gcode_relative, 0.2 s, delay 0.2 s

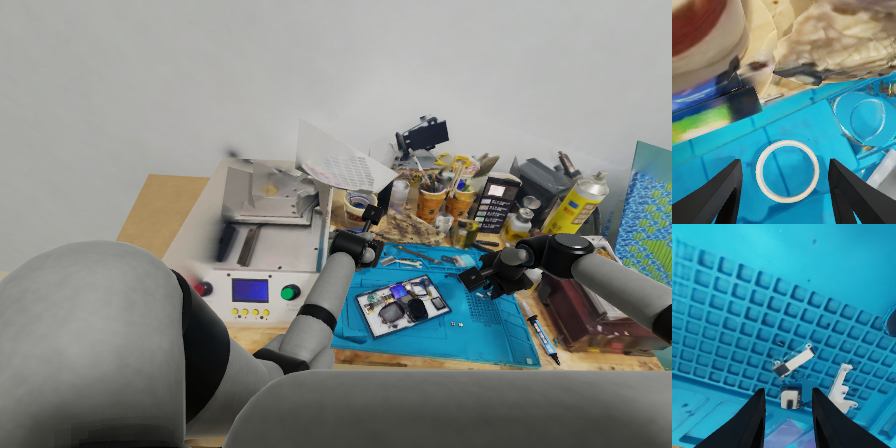R 461 -313 14, 0 0 -100, 95 30 0, 26. L 589 -22 20, 59 -31 -74, -46 -89 0, 49. Base. Camera 62 61 652, 70 1 -71, 0 -100 0

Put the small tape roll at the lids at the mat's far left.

T1 G91 G1 X0.2 Y0.2 Z0.0 A0.0 B0.0 C0.0 S25.9
T2 G91 G1 X0.0 Y0.0 Z0.0 A0.0 B0.0 C0.0 S49.6
